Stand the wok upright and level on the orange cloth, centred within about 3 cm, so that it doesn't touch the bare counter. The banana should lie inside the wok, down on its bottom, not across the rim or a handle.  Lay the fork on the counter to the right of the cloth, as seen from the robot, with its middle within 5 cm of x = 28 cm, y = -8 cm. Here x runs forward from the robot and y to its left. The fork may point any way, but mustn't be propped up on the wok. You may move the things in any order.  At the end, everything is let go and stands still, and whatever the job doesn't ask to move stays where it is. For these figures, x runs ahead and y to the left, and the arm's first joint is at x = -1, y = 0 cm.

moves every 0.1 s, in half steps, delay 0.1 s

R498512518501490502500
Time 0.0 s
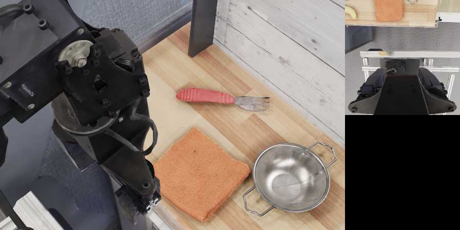C557 R488588291505600501431503572051

R489524535502478506500
R486536553501468510500
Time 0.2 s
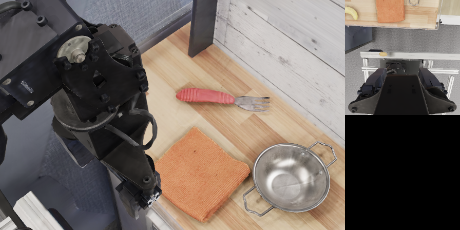C557 R488588293506600502428503569051

R486544560500466513500
R486532541499476511500
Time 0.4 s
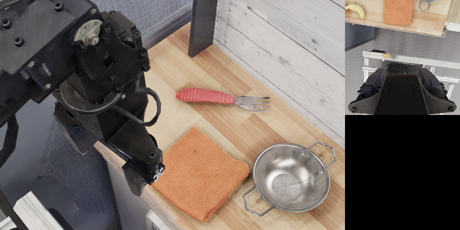C557 R487592299504600502420501560051

R486532539499476511500
R486538551501470510500
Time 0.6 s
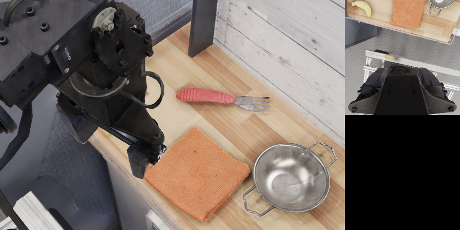C557 R486595303501600502416500554051

R486534541499474511500
R486532539499476511500
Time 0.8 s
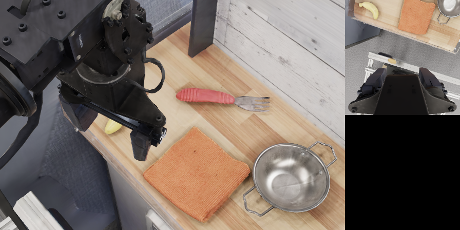C557 R486598308498600502412497547051

R485538549501468510500
R486532539499474511500
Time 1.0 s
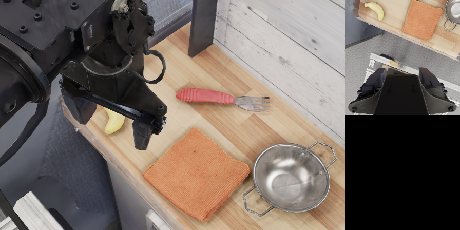C557 R485602314495600503407495537051

R486532539498474511500
R488538551501468510500
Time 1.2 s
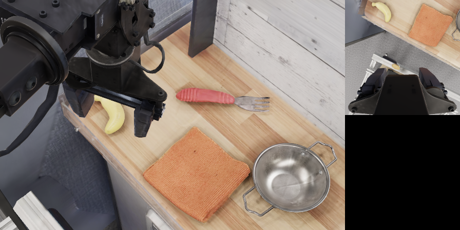C557 R484604317493600501405493532051

R488532538501476508500
R488528538499476509500
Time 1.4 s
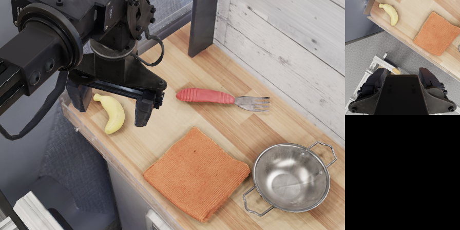C557 R483608321490599499403490522051

R486532553502468512500
R489528542501476510500
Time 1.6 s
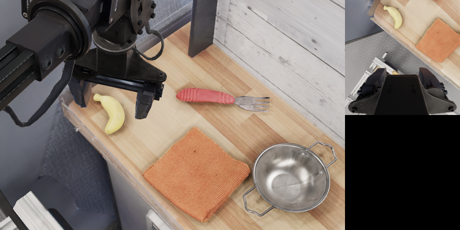C557 R483611326488599499402488514051

R488530538499476509500
R488534551501470510500
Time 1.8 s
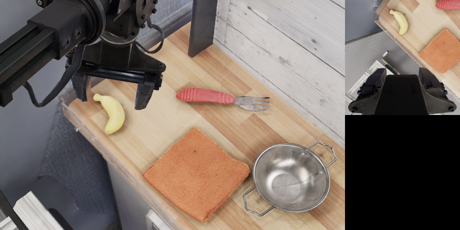C557 R482614330485599497401485506051

R489528542501476508500
R488532538499478509500
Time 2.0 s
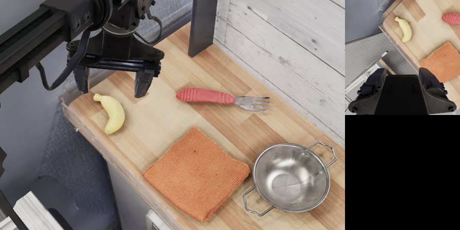C557 R481617335483598495402483496051

R488534551501472510500
R486534547501474510500
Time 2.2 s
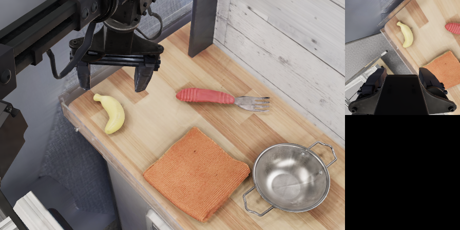C557 R480620339481598494403481488051

R489538535499476511500
R490534533501476510500
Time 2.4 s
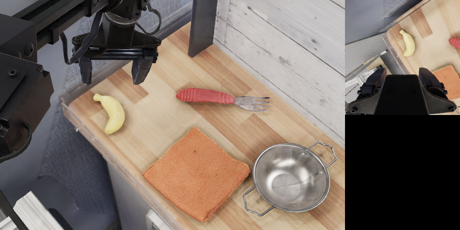C557 R480624344479597492405478480051

R491532530501478508500
R491520518502486506500
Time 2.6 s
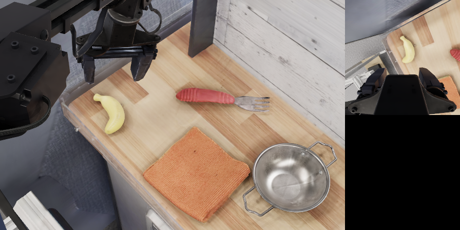C557 R479627347477597490407476472051

R493518511502488506500
R492516509502486506500
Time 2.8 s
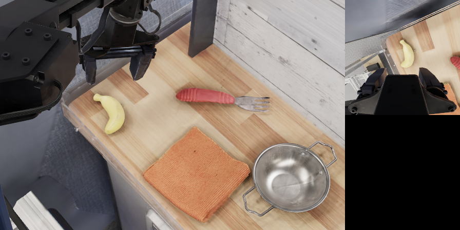C557 R479629349477597489409475468051

R492518509500486506500
R494514506502488506500
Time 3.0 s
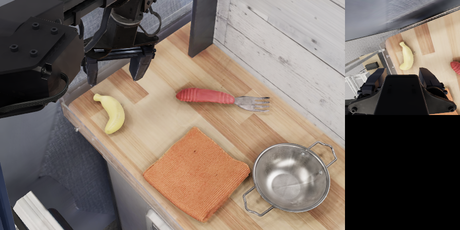C557 R479631349476596488411473464051

R496508506501492504500
R495508504
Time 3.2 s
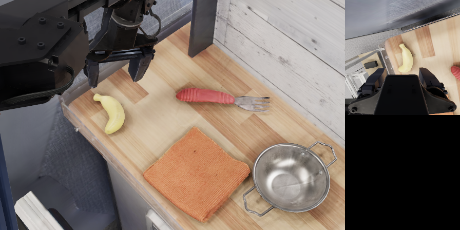C557 R479633350476596487412472461051

R494510502
R494512502
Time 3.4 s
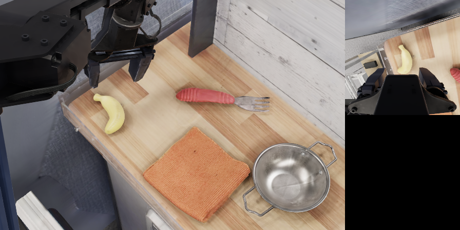C557 R479634351476596487412473461051

R496508499
R495502497
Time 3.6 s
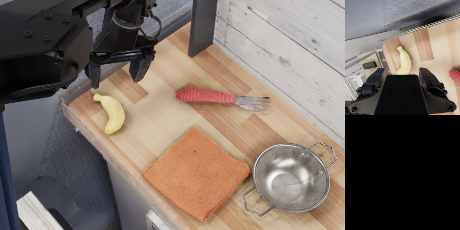C557 R479635351476596487412473460051

R494498500
R494498500
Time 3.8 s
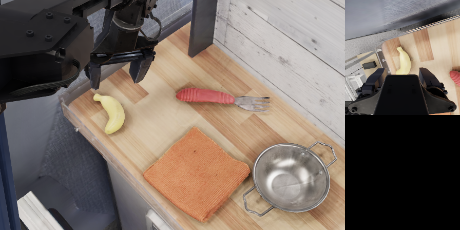C557 R479635351476596487412473460051

R495498497
R497498499
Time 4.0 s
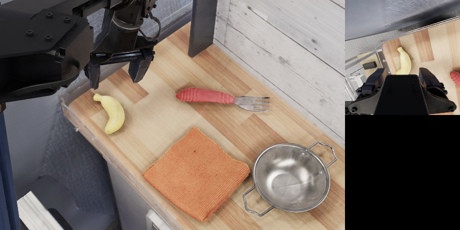C557 R478635351476596487413473460051

hold
hold
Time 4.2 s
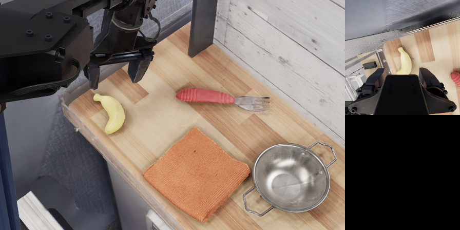C557 R478635351475596487413472459051

hold
R496512495507500489489
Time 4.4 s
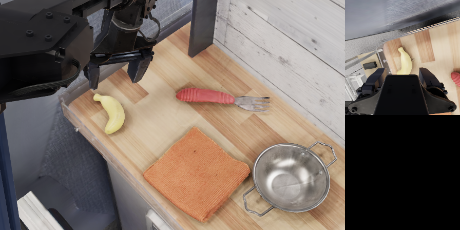C557 R478635351475596487413472459051

R494528489513500477489
R492532484513500470493
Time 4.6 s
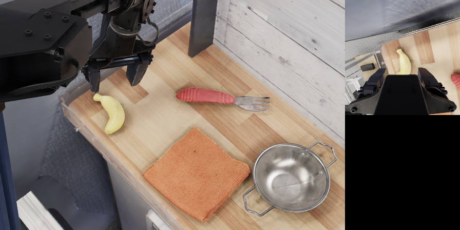C557 R478638351479597490412477458045

R496526489514500468500
R497530492509500476500
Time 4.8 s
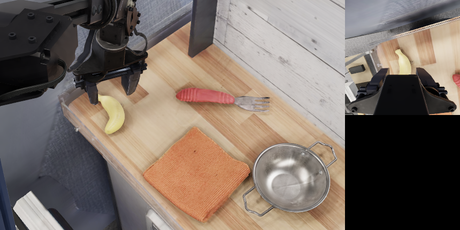C557 R477642350490599496410489457042

R499532496506500485500
R501526497503500490500
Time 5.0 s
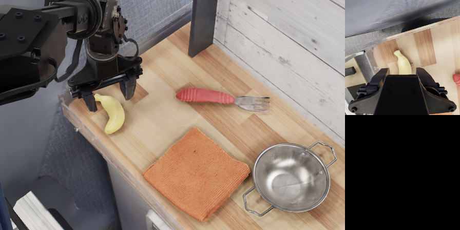C557 R476644350497600500410497456042

R501522497
R501522496
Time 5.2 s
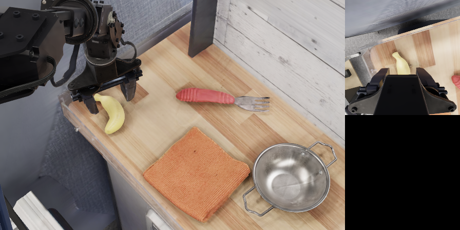C557 R477646350500600502410501456042

R503522497
R503520497
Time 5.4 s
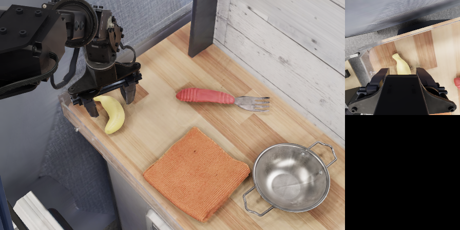C557 R476648350500600502410501456042

R501512497
R501512497
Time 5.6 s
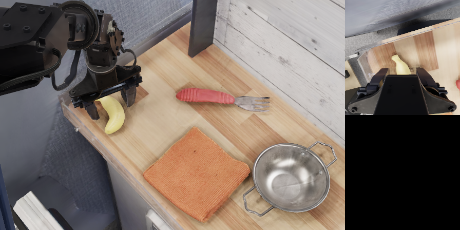C557 R476649350500600502410501456042

R502514499
R502516499
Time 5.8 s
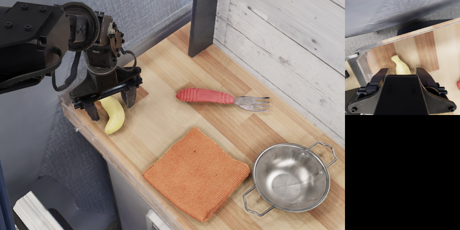C557 R476650350500600502410501456042

R501512497498502501460
R501506497498502501460
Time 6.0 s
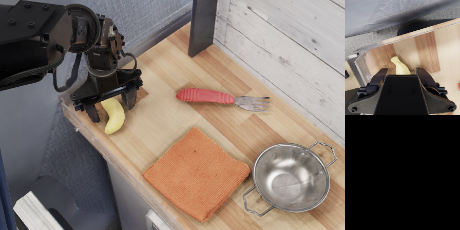C557 R476651350500600502410501456029

R503506497497502499472
R503506497497500499480
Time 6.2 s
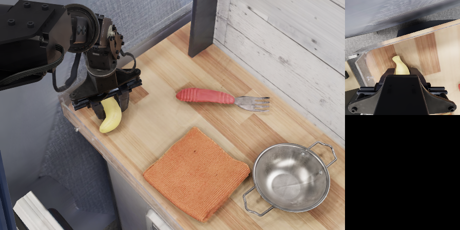C557 R476651350500600502410501456021

R503506497498502501480
R503506497497502499480
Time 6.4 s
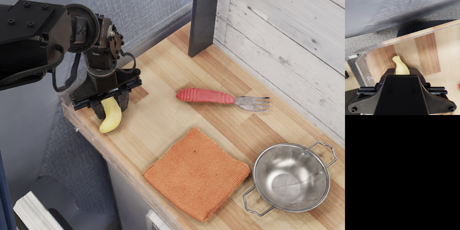C557 R476651350500600502410501456021

R501506497
R501504497
R501504497
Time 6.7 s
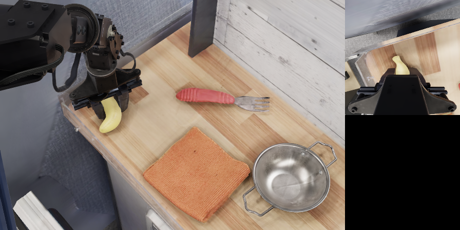C557 R476651350500600502410501456020

R501504497
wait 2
R499478498500508500490
R499454498500516500490
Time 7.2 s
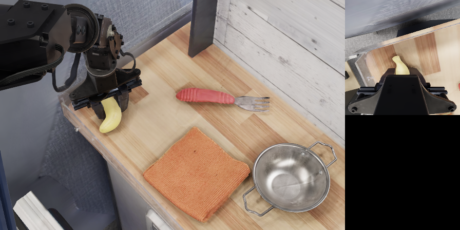C557 R476651350500600502410501457020

R509426497500526500490
R520406497504534499490
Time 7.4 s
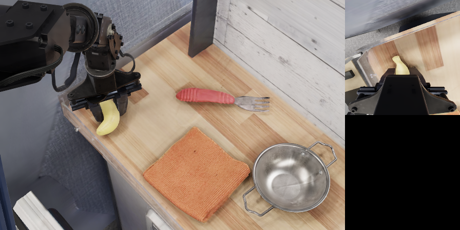C557 R476649348500600497407499463020

R545428491508534497490
R563458481508530497490
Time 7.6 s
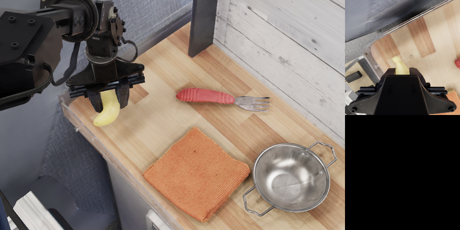C557 R478642347500600498403499474020

R567476473504528499490
R566482469504526499490
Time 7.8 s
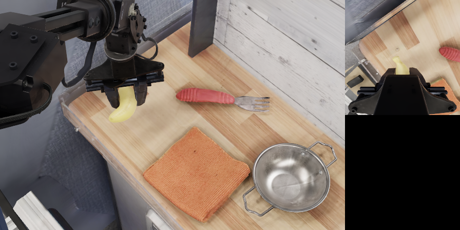C557 R487639345500600499401500487020

R565486467504526499490
R569488466502526499490
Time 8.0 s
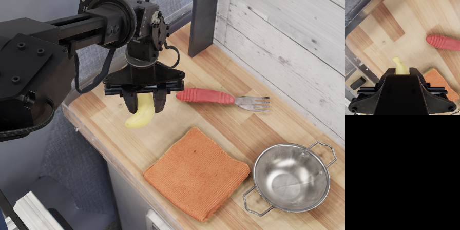C557 R491639342500600499400500494020

R547488478502518499490
R545490478504518499490
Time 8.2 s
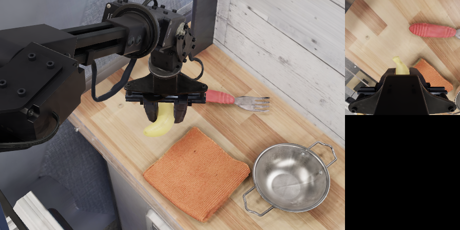C557 R498639339500600499400500504020

R556490472502520499490
R570488470503524497490
